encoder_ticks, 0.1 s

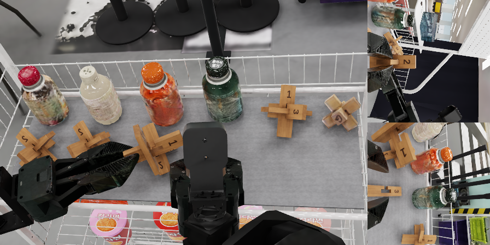R joints -17 -31 45 -108 -65 28 -46, 530 -55 93, 80 21 -57, 16 -98 -14, 42. L joints -35 39 -78 -65 69 -34 -41, 509 48 140, 39 -92 5, -91 -38 16, 8. Camera 151 -202 733, 56 24 -79, 14 -97 -19
1857,1697,2560,814,1312,2364,1521,42,1648,2495,1165,1304,2836,1662,1579,8

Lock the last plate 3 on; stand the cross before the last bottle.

1828,1752,2598,872,1371,2379,1459,42,1634,2511,1148,1301,2739,1620,1650,0
